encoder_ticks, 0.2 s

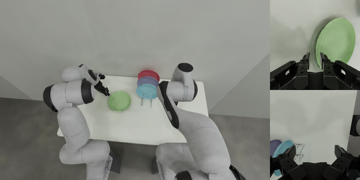R joints 1 -40 0 -153 1 113 46, 331 -241 304, -1 1 -100, -100 1 1, 85. L joints 7 24 2 -122 -33 125 10, 500 247 61, -19 -47 -86, -32 -80 51, 23. Camera -115 -35 1181, 51 3 -86, 3 -100 -2
2055,1592,2053,303,2059,3333,2573,85,2125,2325,2073,658,1678,3467,2166,23

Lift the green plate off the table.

2055,1592,2053,303,2059,3333,2573,85,2124,2336,2064,649,1669,3487,2171,23
